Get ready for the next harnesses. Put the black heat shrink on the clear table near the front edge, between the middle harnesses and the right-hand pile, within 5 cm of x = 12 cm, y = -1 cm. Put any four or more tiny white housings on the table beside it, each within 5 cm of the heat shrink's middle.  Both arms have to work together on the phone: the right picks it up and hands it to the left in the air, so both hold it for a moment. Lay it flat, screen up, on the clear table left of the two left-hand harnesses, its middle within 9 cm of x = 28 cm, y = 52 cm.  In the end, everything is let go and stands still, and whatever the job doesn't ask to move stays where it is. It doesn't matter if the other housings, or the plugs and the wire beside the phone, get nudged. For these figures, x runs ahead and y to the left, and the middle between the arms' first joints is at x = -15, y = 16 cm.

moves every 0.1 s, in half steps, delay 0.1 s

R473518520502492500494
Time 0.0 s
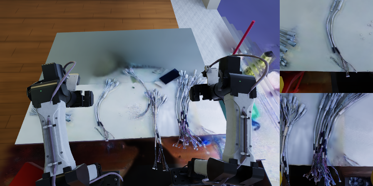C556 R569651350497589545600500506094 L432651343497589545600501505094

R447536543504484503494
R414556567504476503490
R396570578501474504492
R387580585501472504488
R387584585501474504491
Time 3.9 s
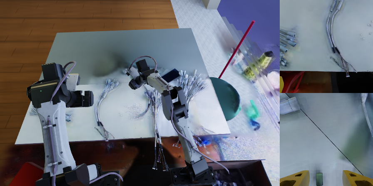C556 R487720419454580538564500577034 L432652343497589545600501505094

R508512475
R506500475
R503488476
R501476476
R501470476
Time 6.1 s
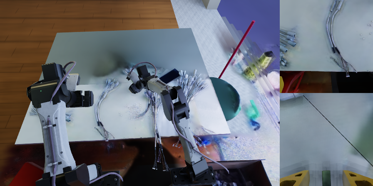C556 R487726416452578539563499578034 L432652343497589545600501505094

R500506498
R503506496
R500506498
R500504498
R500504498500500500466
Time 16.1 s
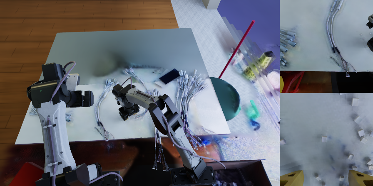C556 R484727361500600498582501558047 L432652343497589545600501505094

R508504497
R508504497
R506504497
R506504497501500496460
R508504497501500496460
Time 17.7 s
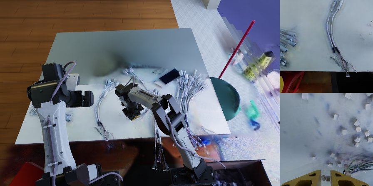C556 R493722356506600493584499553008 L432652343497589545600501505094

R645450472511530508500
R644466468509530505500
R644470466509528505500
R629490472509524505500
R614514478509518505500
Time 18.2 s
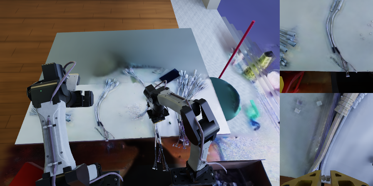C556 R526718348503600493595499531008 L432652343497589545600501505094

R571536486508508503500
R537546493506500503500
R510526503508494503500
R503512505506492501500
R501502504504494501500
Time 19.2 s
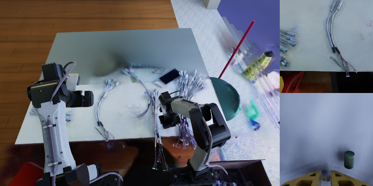C556 R538727344501600496597500523010 L432652343497589545600501505094

R501496506502496500507
R501496504
R499496504
R499496504
R499484504
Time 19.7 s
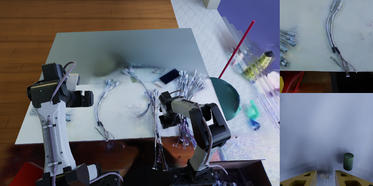C556 R538727345501600497597500525018 L432652343497589545600501505094

R499472504
R497458508
R496444516506500501500
R493450521512500504500
R493462523512500504500
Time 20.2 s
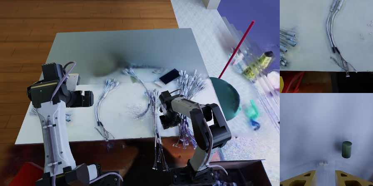C556 R539724343502600493597500525018 L432652343497589545600501505094

R494474515510500503500
R496478516508500503500
R496478514508502501500
R496478514508502501500
R496480514506502501500
R497486510
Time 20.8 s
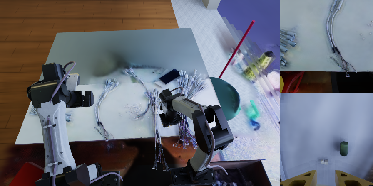C556 R538721345501600497597500526018 L432652343497589545600501505094

R497494504
hold
hold
R482476510502496502500
R463452521504492503500
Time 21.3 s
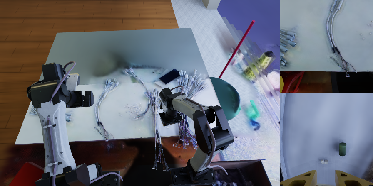C556 R538720346501600497597499525018 L432652343497589545600501505094

R418458549507482505507
R382478566509472505507
R365508570505468505509
R366528560500466502506
R366528562500466502508
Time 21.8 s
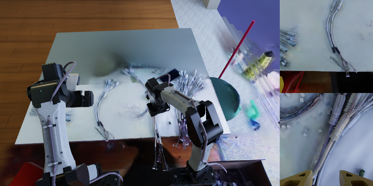C556 R518710359497600507592500540029 L432652343497589545600501505094

R364526566502464502505
R362526565502460502507
R362530563502460502505
R371552559502460502507
R379572554502462502505
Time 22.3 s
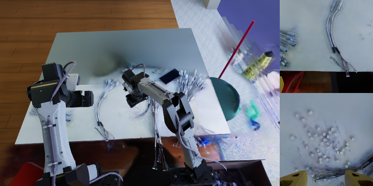C556 R489710376491599512581500559040 L432652343497589545600501505094

R421594529496470497500
R454606508494480497500
R481588493493486495500
R489568490492490497500
R494564483490492497500
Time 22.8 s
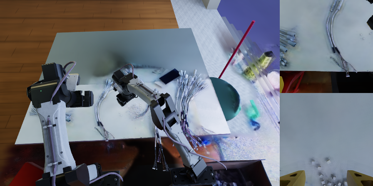C556 R477719383489598514574498568043 L432652343497589545600501505094

R494568483490492497500
R499572478487492494500
R501570476487492492500
R501568476487494492500
R501566478487494494500
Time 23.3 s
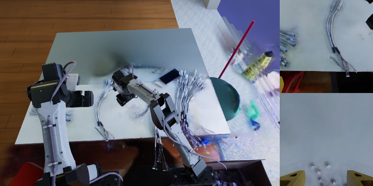C556 R476720384488598516573498568043 L432652343497589545600501505094

R499564478487494494500
R499564476487492494500
R499562478489494494500
R499552480491494495500
R498530484492496497500
R497510494
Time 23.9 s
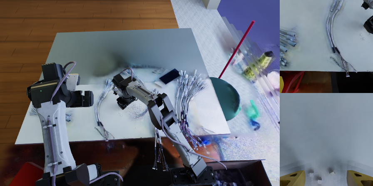C556 R477727382491599511572499569043 L432652343497589545600501505094

R496502497
R496502497
R496502497498498502464
R496502497498498502464
R498502498500500500484
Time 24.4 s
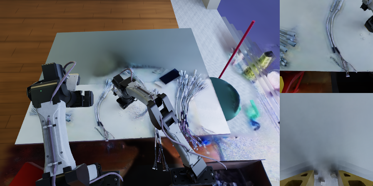C556 R477728381491599510571500570016 L432652343497589545600501505094

hold
hold
hold
R500478500
R500454500
R510426497500502500500
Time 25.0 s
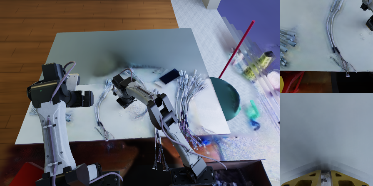C556 R477727381492599509571500570009 L432652343497589545600501505094

R514404502505506505500
R559414484505516505500
R597414469505526507500
R625416457505534505500
R637426461505538505500
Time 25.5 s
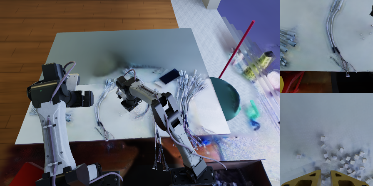C556 R488723372497600503574501567009 L432652343497589545600501505094

R640444455504540503500
R640456449502540500500
R638458449502538500500
R636458451504538501500
R634462452506538501500
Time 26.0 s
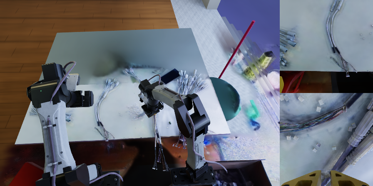C556 R518719358500600497587501549009 L432652343497589545600501505094

R634466452504538501500
R621492456504534501500
R606520462506528499500
R568538475506516499500
R540542487504508499500
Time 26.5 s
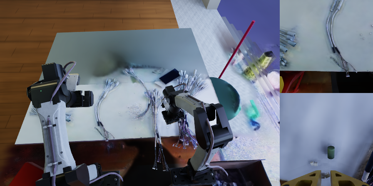C556 R543722347500600495596501527009 L432652343497589545600501505094

R520524503508502499500
R514514504
R512506502
R512498504
R512496504
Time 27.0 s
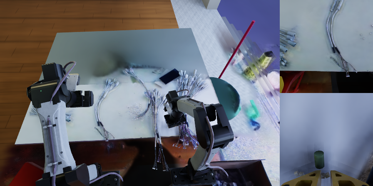C556 R545727346500600496596501527009 L432652343497589545600501505094

R511494506
R511494506502504498511
R511494506502504498511
R509494505502502498506
R505494505
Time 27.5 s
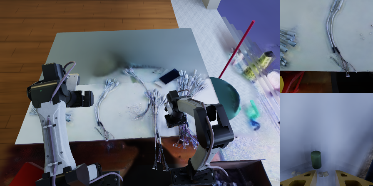C556 R546727346500600496597501526019 L432652343497589545600501505094

R503494505
R501494504
R502482502
R499470504
R499458508
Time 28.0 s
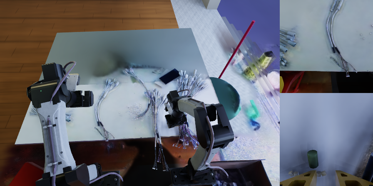C556 R547727345501600495597500525019 L432652343497589545600501505094

R496444518510500501500
R495452523512500504500
R495468522510500503500
R496480516508500503500
R494482513506500503500
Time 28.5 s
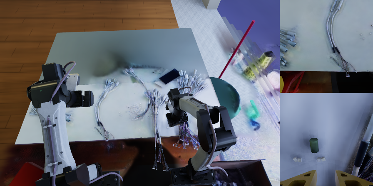C556 R547722345501600496597500525019 L432652343497589545600501505094

R494484513506500503500
R494484513506500503500
R494486511
R497488508
R497494504
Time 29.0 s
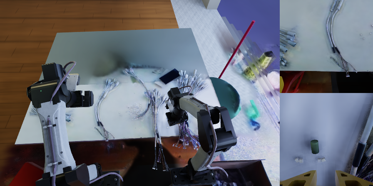C556 R547721346501600497597500525019 L432652343497589545600501505094

hold
hold
hold
R496480532
R493462564
R488448613506504499500
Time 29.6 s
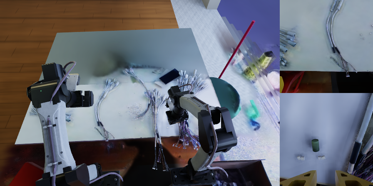C556 R546717349500600499597500525019 L432652343497589545600501505094

R488454632505510497500
R492468642517524492515
R495480649528538490515
R504500630534552485520
R507516622541562484513
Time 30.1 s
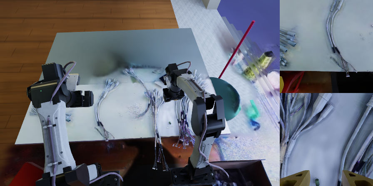C556 R543704379501599514599496515036 L432652343497589545600501505094

R512528605541568484519
R508530598541568484513
R509532596543570482519
R511530596545570482513
R513530597547572482519
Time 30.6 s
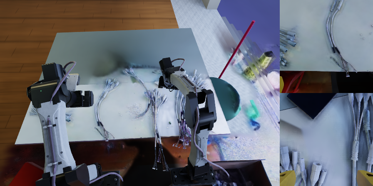C556 R543704403519589542597491476067 L432652343497589545600501505094

R515528597549572483513
R503536605547568482516
R492546612545562484510
R483554591530546486506
R479560562518532488500
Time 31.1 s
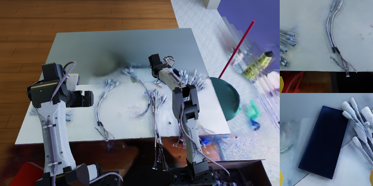C556 R542706427543572555580498440092 L432652343497589545600501505094

R488544531509520491500
R494530513509512493500
R500524500505510495500
R498526498503508494500
R499528496501506494500
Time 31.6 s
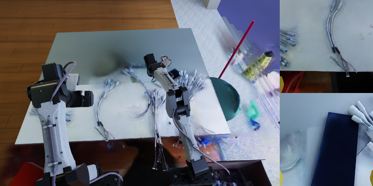C556 R540710433549568555575500434093 L432652343497589545600501505094

R497528495499506494500
R497530495499504496500
R497526495
R499516496
R502512498
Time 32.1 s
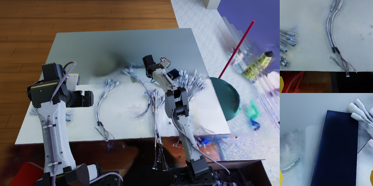C556 R540712433551566554573499432093 L432652343497589545600501505094

R503512496
R500512498
R501510496
R500506498
hold
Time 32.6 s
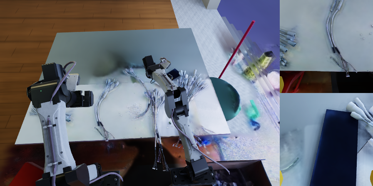C556 R540713433552566554573498432093 L432652343497589545600501505094

hold
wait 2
R523504505
R549510511
R549526511
R547526513
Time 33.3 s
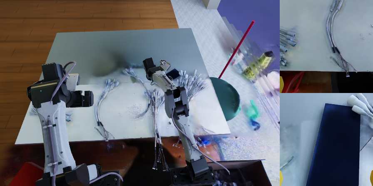C556 R542719433552566553573498431093 L432652343497589545600501505094

R529516512
R509516505
R503518505
R501522504
R502518502
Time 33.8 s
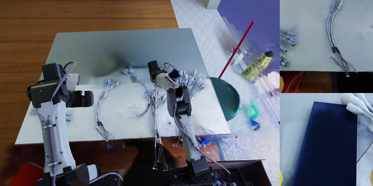C556 R547724435553565554572499430093 L432652343497589545600501505094

R502514500
R502510500
R502508502
R502508502
R502506502
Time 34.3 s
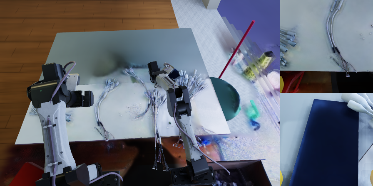C556 R547725434553566554572499431093 L432652343497589545600501505094

R502506502
hold
hold
hold
hold
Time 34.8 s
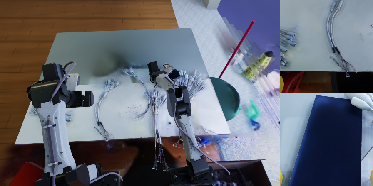C556 R547726435552566554573498432093 L432652343497589545600501505094

R500500500500500500460
R500498500500500500460
R500498500500500500460
R502498500500502500460
R502498500500500500460
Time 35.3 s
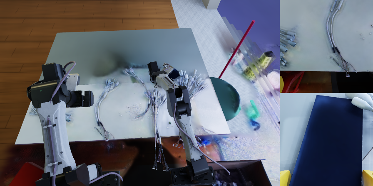C556 R547726435552566554573498432074 L432652343497589545600501505094

R501498496500492500490
R501498490500482500490
R501498480496470499490
R502498472492462501490
R500496474490464501490
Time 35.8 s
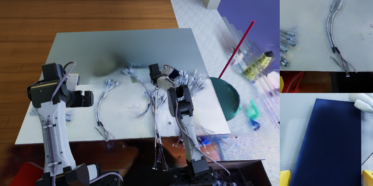C556 R547726434548563561578500438074 L432652343497589545600501505094

R497496477488468500490
R492496483490476503490
R492496487492482501490
R491496489492488501490
R491496489494490501490
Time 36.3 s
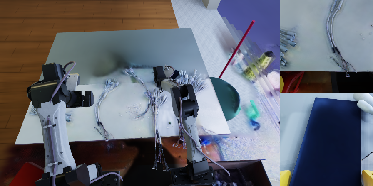C556 R548726433540564565585499448074 L432652343497589545600501505094

R491496489494492501521
R491496489494492501521
R493494491496494501518
R497494495
R496494497
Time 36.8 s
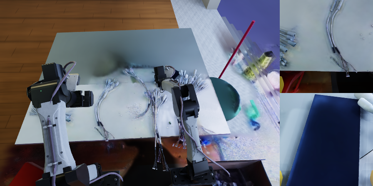C556 R548726431538566565587499451093 L432652343497589545600501505094

R498494500
R500482500
R500472502
R498458502500504502500
R497446504500506502500
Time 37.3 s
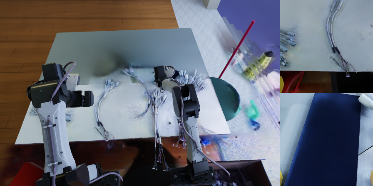C556 R548726430537569563588497452093 L432652343497589545600501505094

R485436504494518513500
R473430504487530522500
R465430517496536526500
R464452527505538525500
R477492521508528517500
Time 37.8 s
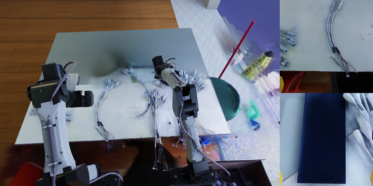C556 R546715425537582544584491446093 L432652343497589545600501505094

R484510524512520512500
R493510519511514506500
R495502522512512504500
R495500520512510502500
R497502520512510502500
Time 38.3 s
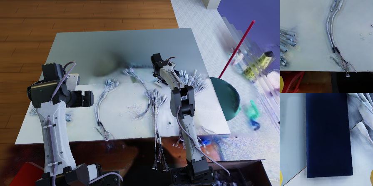C556 R544715425535584540580495440093 L432652343497589545600501505094

R498502516508508499500
R501500510506506499500
R501496504
R504496501
R504496501
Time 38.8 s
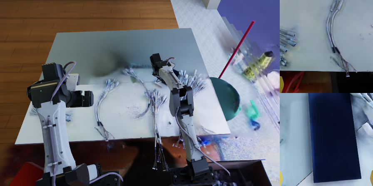C556 R543716427536583542577499437093 L432652343497589545600501505094

R504496501
hold
hold
hold
R525514508500490500500
R550528515498482500500
